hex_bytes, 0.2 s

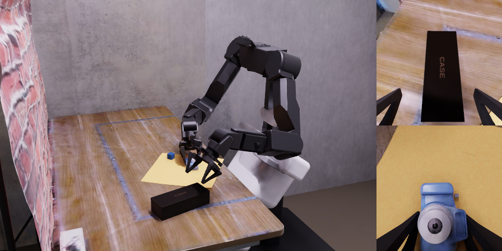R 15 771 1631, 6 80 -59, -99 0 -10, 55. L 28 672 1310, -59 70 -40, -56 0 83, 98. Camera 791, 0 34 94, 100 0 0

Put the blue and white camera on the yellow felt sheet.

806802802800800800DA380080080080080080000D
